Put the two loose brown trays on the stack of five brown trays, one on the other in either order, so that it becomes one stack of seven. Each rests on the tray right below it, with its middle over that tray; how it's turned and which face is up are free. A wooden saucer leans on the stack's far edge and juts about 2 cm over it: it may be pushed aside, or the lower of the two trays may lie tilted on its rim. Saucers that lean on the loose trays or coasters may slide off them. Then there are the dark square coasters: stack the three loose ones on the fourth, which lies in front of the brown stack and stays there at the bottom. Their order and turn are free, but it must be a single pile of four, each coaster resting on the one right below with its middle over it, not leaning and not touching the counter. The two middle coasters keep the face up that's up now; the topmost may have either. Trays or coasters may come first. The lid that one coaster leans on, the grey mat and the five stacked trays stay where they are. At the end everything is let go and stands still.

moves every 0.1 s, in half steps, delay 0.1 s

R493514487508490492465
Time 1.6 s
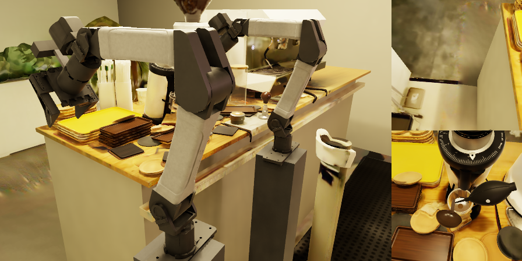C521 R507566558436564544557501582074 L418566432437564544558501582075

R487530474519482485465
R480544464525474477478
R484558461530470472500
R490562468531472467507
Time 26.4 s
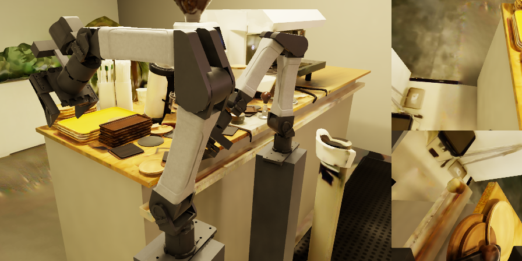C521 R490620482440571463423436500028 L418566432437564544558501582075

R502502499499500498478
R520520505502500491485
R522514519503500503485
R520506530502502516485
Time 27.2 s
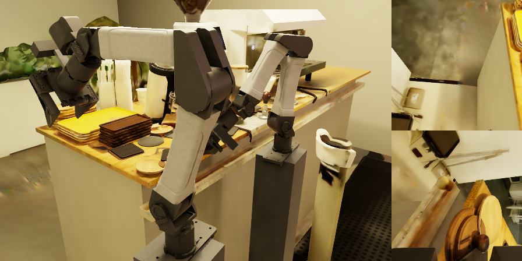C521 R491617485430560462435424500013 L418566432437564544558501582075

R488416509500504558490
R486400508499504558491
R480404503498504548491
R481420499497502538493
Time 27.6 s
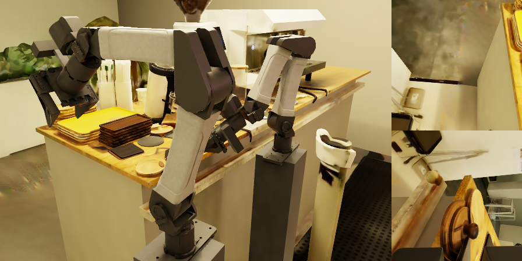C521 R492612488420547463450414500007 L418566432437564544558501582075

R484442496498502525495
R488454495499502521495
R488454495499502521495
R489456497499502521495
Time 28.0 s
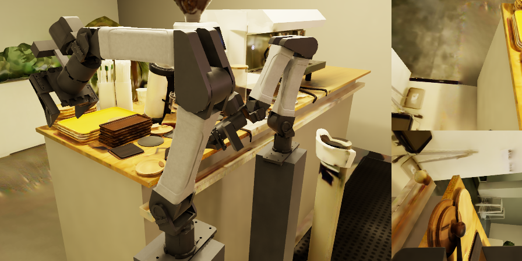C521 R492609488417543463454411500005 L418566432437564544558501582075

R487458497499502519495
R489466499498502515495
R493478498498500509495
R496490499
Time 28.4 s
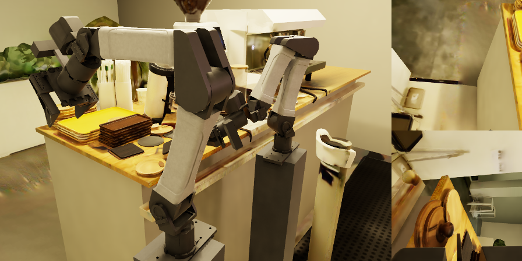C521 R490605488414536464461408501005 L418566432437564544558501582075

hold
hold
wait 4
R472492503499514496495
R444480506496528493495
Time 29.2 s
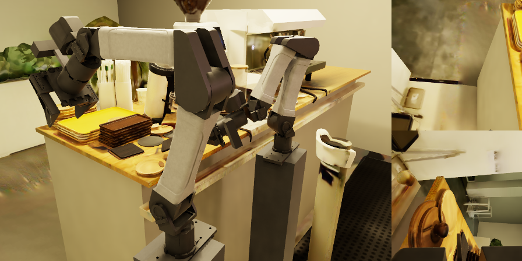C521 R490604487413535464462407501005 L418566432437564544558501582075

R446480508496528493495
R437486512496534493495
R439508518496540486495
R449524517497534482495
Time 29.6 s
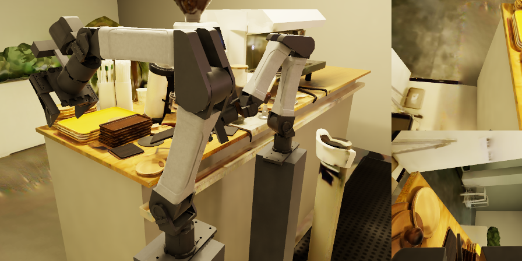C521 R480598488409533474464407507005 L418566432437564544558501582075

R443516519496538485495
R438510522495542487495
R446512516496536486495
R442514517496540486495
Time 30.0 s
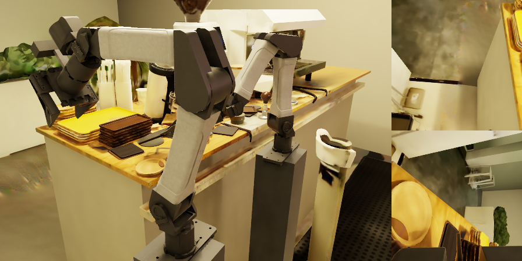C521 R469598489408537489461409515005 L418566432437564544558501582075

R441518521496544485495
R451522517496536486495
R449522519496538486495
R446524524496542485495
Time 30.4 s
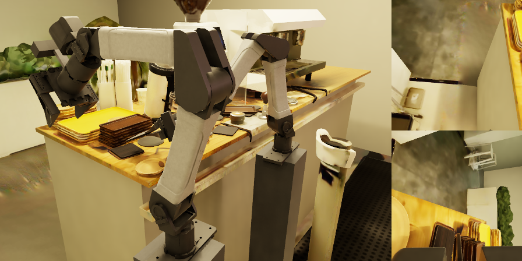C521 R458598490408540503462410523005 L418566432437564544558501582075

R454524522498538484495
R449526526496540485495
R456530530498542484495
R459532527498538484495
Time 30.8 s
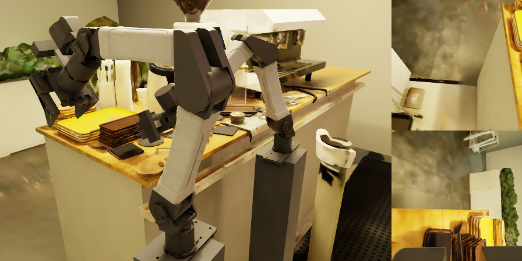C521 R447598490411543516464412531005 L418566432437564544558501582075

R469538531500536484495
R480542536500534484495
R480542534500532485495
R485540531501528487495
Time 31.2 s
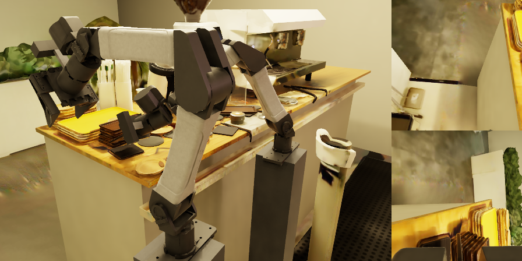C521 R439600492416546527466414538005 L418566432437564544558501582075

R494534526501524489495
R500532525501518489495
R502530522502514491495
R500530523502512493495
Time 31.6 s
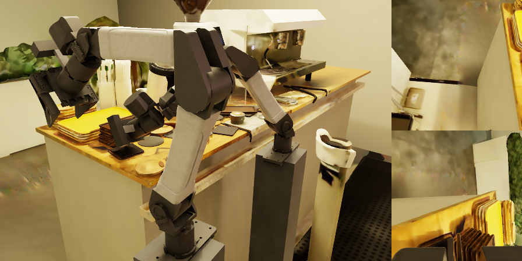C521 R437603494419549534466415541005 L418566432437564544558501582075

R498530523503510495495
R495530522501508496495
R497524519501508496495
R498518515501506498495
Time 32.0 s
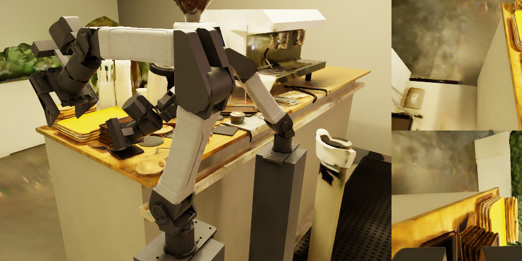C521 R436606496421550536465416541005 L418566432437564544558501582075

R497512511499506498495
R498510507
R498510507
R498510507
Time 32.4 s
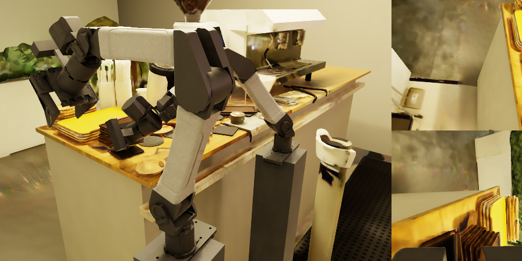C521 R436607497421550536466416541005 L418566432437564544558501582075

R502512508
R504510509
R506508507
R503502503
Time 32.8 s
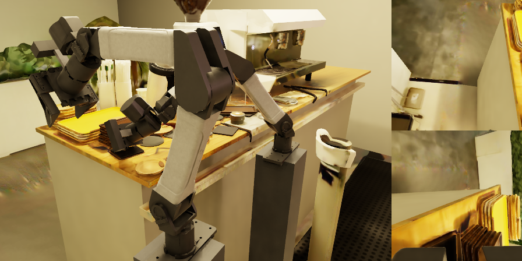C521 R436608497422551537466416542005 L418566432437564544558501582075

hold
hold
hold
hold
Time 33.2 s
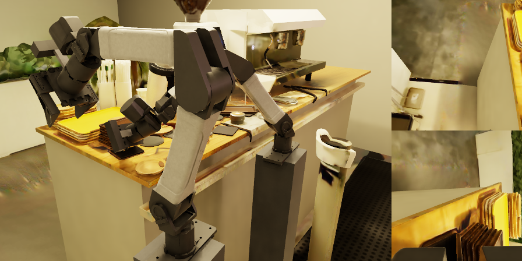C521 R436608498423551538466416542005 L418566432437564544558501582075

R502516493501500502534
R507532488501500502534
R506530490501500502530
R507526494500500500508
R519516478490498492500
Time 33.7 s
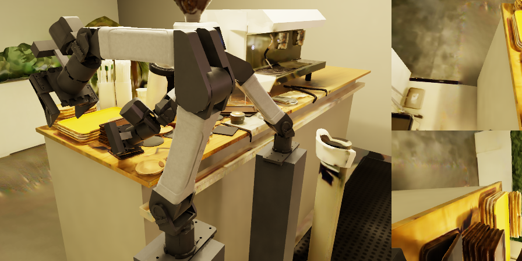C521 R436610498423550539466416542041 L418566432437564544558501582075

R532510463480498487500
R558500475482502486500
R575482487483504490500
R588462504487508497500
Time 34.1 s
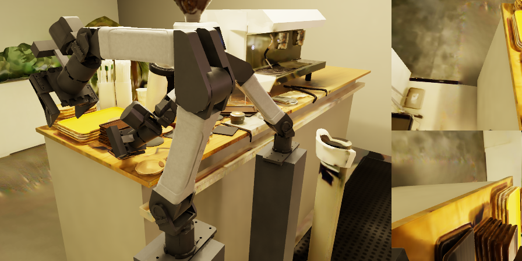C521 R440614497428557539463420547039 L418566432437564544558501582075

R567460505488506503500
R564464514491508504500
R568476524493510504500
R584484538494512500500
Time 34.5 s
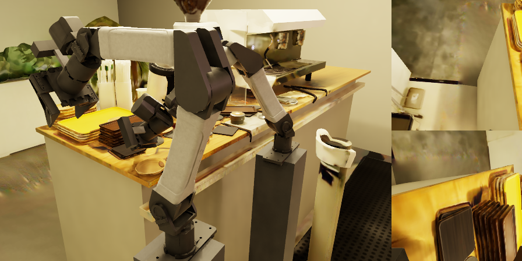C521 R450610500430559540465422552039 L418566432437564544558501582075

R566480530494510502500
R562476533493510504500
R567476543493512506500
R581480556495514503500
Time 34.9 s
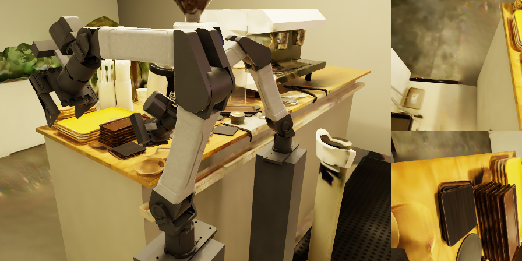C521 R461609504433560543466423554039 L418566432437564544558501582075

R561480542495512503500
R558480541495512503500
R564484541495512503500
R584488553494514500500
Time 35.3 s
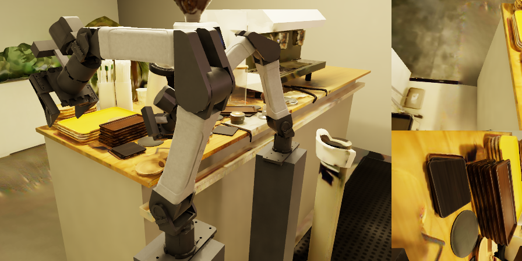C521 R470606511435560546470424558039 L418566432437564544558501582075

R567490543496512499500
R565488543496512499500
R569492544496512499500
R586496554495514497500
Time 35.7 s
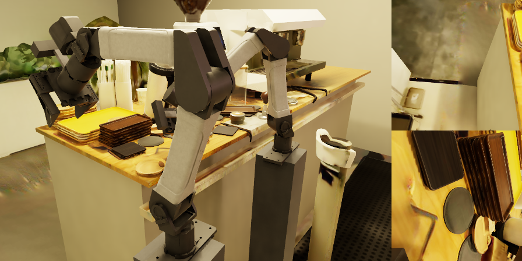C521 R479605518439561550474425561039 L418566432437564544558501582075

R571496544495512497500
R566496541495512497500
R567498543493512496500
R582502553492514494500
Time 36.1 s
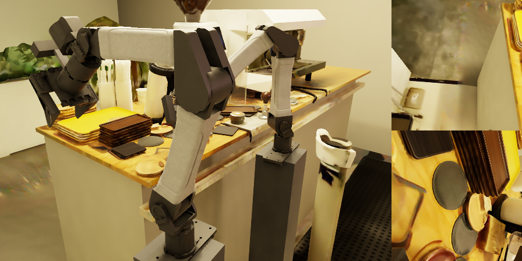C521 R488603526443562554479426563039 L418566432437564544558501582075

R569504542494510493500
R568506538492508494500
R568510538492506494500
R579510548490508492500
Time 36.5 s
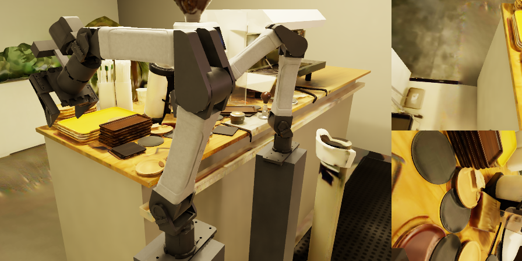C521 R498602535449563559484426566039 L418566432437564544558501582075

R563508537492506492500
R559506534492504492500
R560510538493504489500
R572512547493506487500
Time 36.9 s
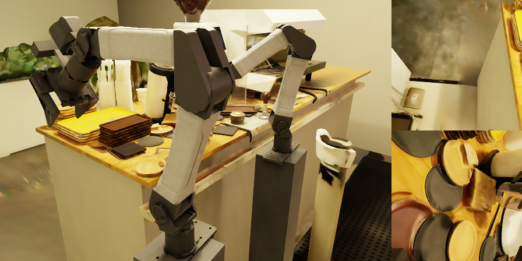C521 R506601544455565561489428569039 L418566432437564544558501582075

R561512538493504489500
R557512535493500489500
R556514539491500488500
R563514550491504488500
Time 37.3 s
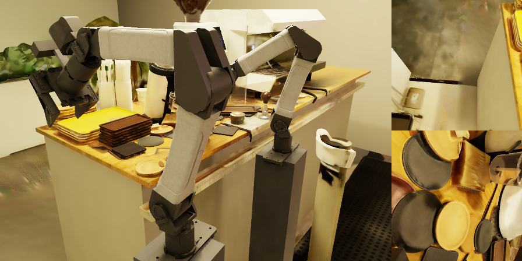C521 R515600553462567564493429570039 L418566432437564544558501582075

R553514538493502489500
R548514535493500489500
R547514539491500488500
R553512552491502488500
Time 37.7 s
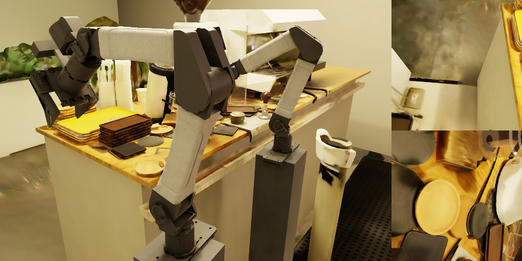C521 R523600562470570565496431572039 L418566432437564544558501582075

R542510541492500492500
R529506542494498491500
R523504550494500491500
R525502564494502491500
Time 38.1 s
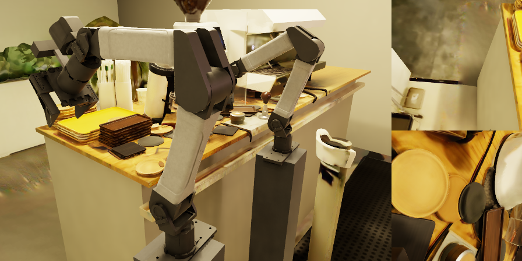C521 R532601571480573566498433574039 L418566432437564544558501582075

R517498551495502495500
R512498553497500497500
R507498560497500495500
R508498572497504495500
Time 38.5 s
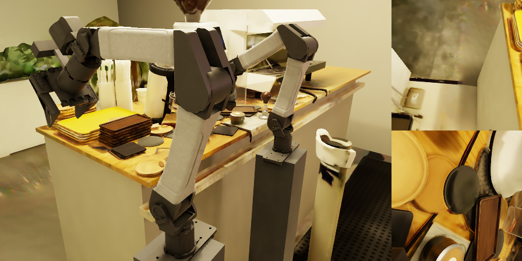C521 R538601581489575565500435576039 L418566432437564544558501582075

R508496562
R499494552499500498500
R491496544499498498500
R489496544498500499500
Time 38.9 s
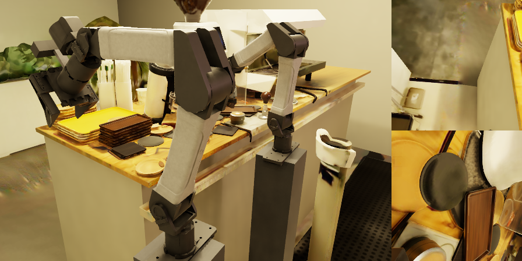C521 R541601591496576565503435576039 L418566432437564544558501582075

R493498537
R497498528498500499500
R499500519
R498502515497498497500
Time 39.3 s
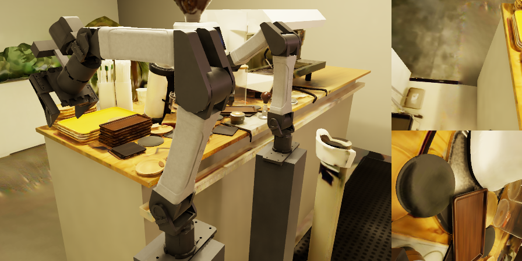C521 R540601598499576565504435576039 L418566432437564544558501582075

R499502513
R500500515497500497500
R502500516
R503498512
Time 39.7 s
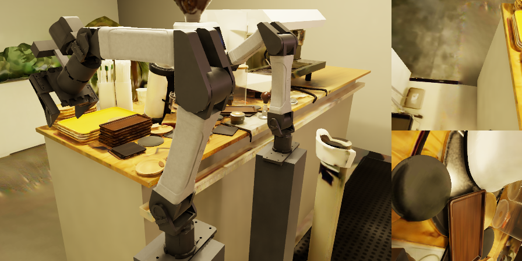C521 R540601601500577564505436577039 L418566432437564544558501582075

R503498503
hold
hold
hold
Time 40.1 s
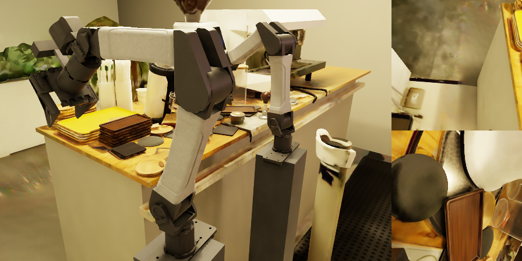C521 R540601602501577564505436577039 L418566432437564544558501582075

hold
R498522517494496502506
R498544533490496503506
R498556542489496505500
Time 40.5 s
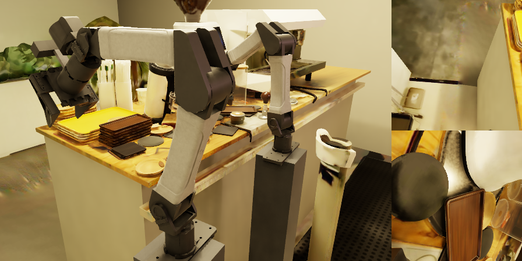C521 R541602603502578563504437578043 L418566432437564544558501582075

R497558536491496506500
R491544529496496507500
R487530528498494509500
R486524526500496508500
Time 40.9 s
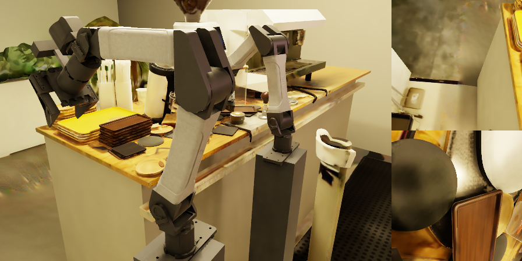C521 R543612607503582557504443582045 L418566432437564544558501582075

R489516521502496508500
R489514515502498508500
R491514513502498506500
R494518510
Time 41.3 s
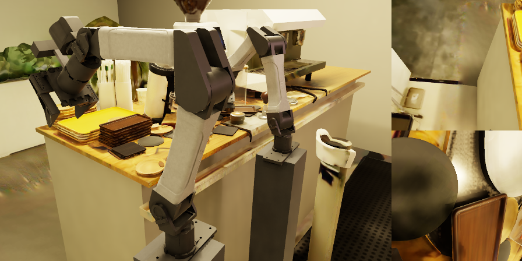C521 R543614609503583556504444583045 L418566432437564544558501582075

R496520509499498504500
R498520507
R495518505499498504500
R493514504
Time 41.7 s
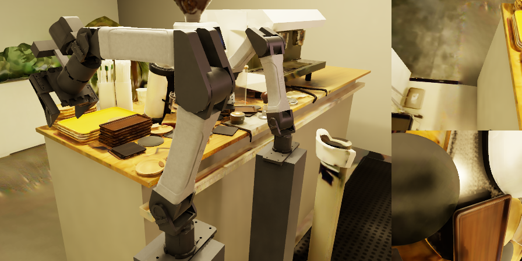C521 R544616610503583556504444583045 L418566432437564544558501582075

R492512502
R492508502
R492508502
R494508502
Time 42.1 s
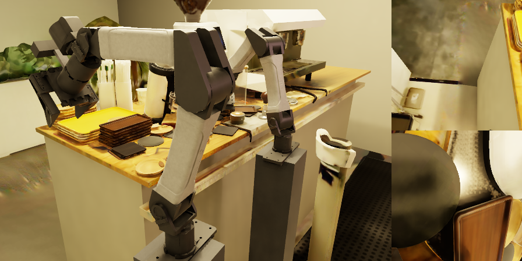C521 R543617610503583556504444583045 L418566432437564544558501582075

R498508499
R501508498
R503506495
R505506495
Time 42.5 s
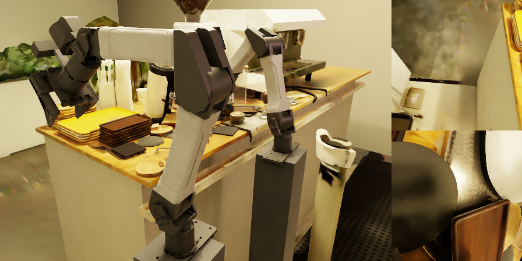C521 R542617611500583556504444583045 L418566432437564544558501582075

R505504495
R503502497
R503502497
R503502497
R503502497
R503502497
R503502497
R503502497
R501502498
R501502498
R501502498
R503502497
R501502498
R501502498
hold
R501502498
R498494507502500501500
R492488518505500503500
R492488525
R494488533
R494488539505500503500
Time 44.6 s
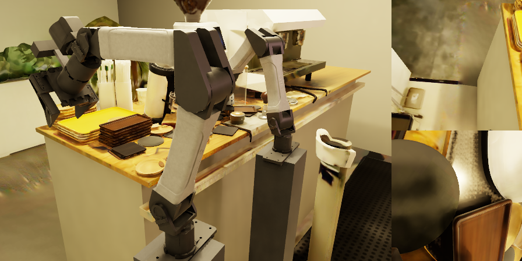C521 R543618611501583556504444583045 L418566432437564544558501582075

R492488541505500503500
R491488537505498505500
R492492525503498503500
R493496514501498502500
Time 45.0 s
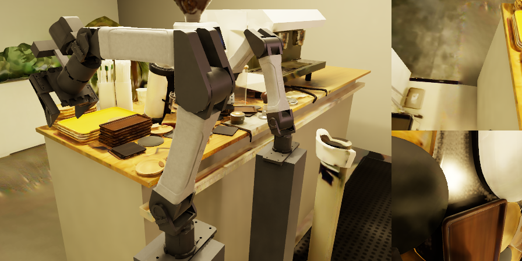C521 R544618614502583556505444583045 L418566432437564544558501582075

R494500510498498501500
R496500509
R496500509
R496500509
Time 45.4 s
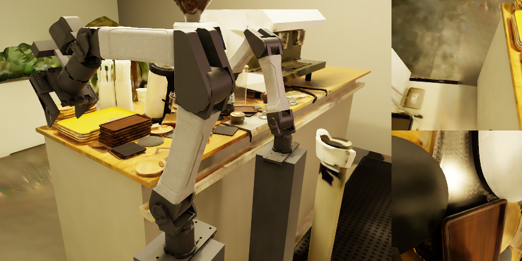C521 R544618614502583556504444583045 L418566432437564544558501582075

R496500509
R496500509
R496500507
R496500507
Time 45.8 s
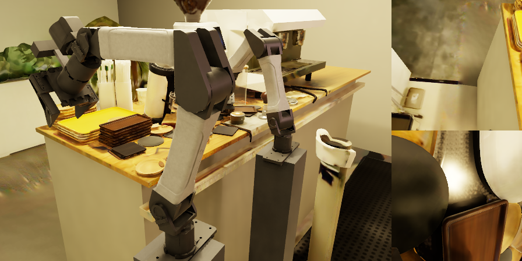C521 R544618614502584555504445583045 L418566432437564544558501582075

R496500507
R496500507
R496500507502500501460
R496500507502500501460
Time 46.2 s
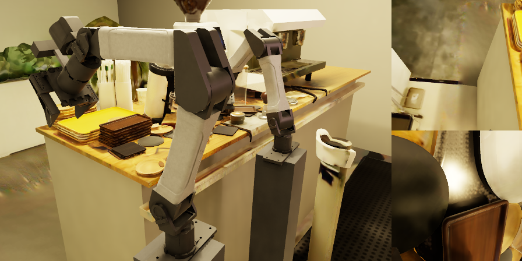C521 R544618614502584554504446584038 L418566432437564544558501582075

R494494508502498501469
R492496502501498502477
R493490496513498501479
R495480495527498499479
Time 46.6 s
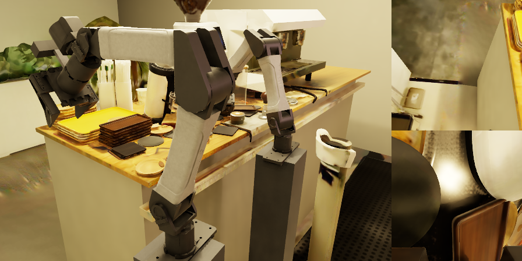C521 R544617616502582557505443582022 L418566432437564544558501582075

R497470497539498500479
R497458497547500498490
R494448502553500499481
R492436508558500500482
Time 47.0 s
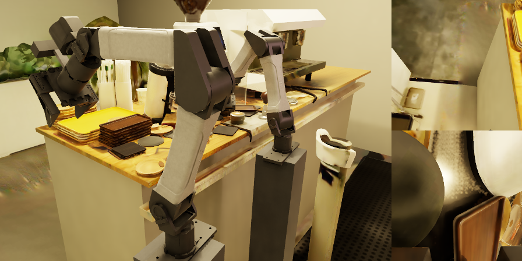C521 R545618615503574568503432574018 L418566432437564544558501582075

R493424512563502502484
R492414517567502503484
R491400515565502504485
R492396508559504505487
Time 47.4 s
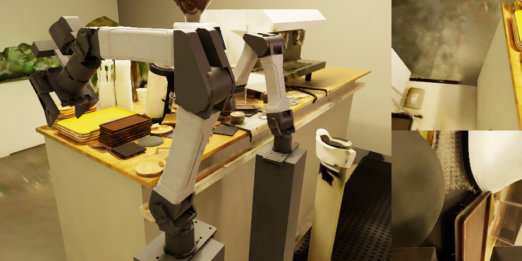C521 R545615614503558581500419558013 L418566432437564544558501582075

R492408508545504507488
R494416508535506507489
R495422512531506508490
R496428509527506508490
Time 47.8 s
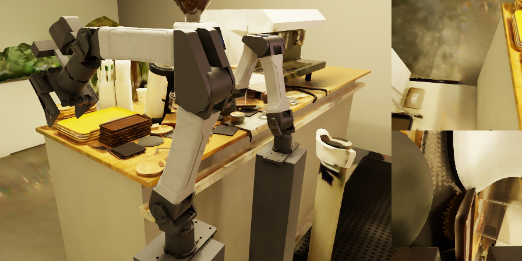C521 R544612614502548588498412548011 L418566432437564544558501582075

R496434507525506508490
R497438505522506507490
R497444505520504507490
R499462502514504505491
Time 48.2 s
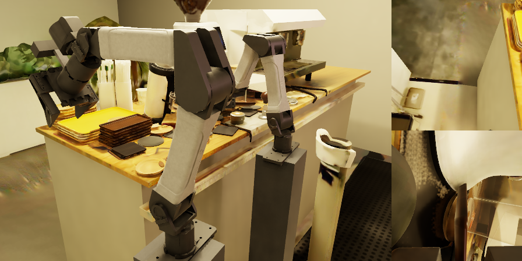C521 R544607615503542591500409542009 L418566432437564544558501582075

R501482502507502502491
hold
R496504499
R496504499
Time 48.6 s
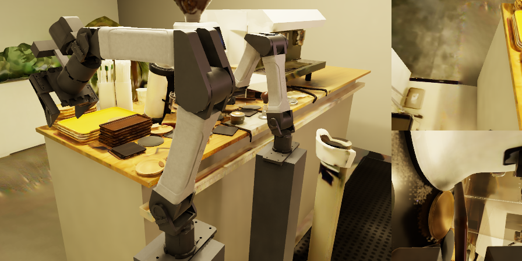C521 R544603615504537593502407537009 L418566432437564544558501582075

R496504499
R496506499
R496504501
R498504501
R496504501
R496504501
R498504501
R498504501
R496504501
R498504501
R498504501
R498504501
hold
R487492474495490503491
R476482448493480504491
R469474428489472507491
R466470418490472509491
R471478419489476507491
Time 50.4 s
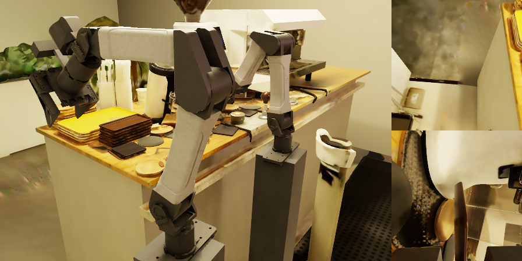C521 R539599608491540591500408540009 L418566432437564544558501582075

R475492413486478504491
R486506431485484500491
R488510431485486498491
R488508429487486499491
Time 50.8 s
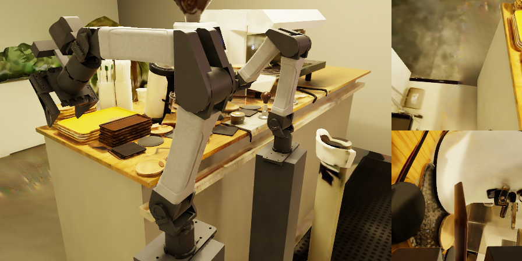C521 R532594597476541588498409542009 L418566432437564544558501582075

R482504416487484499491
R489504433489488499491
R490504437489490499491
R489508435489490499491
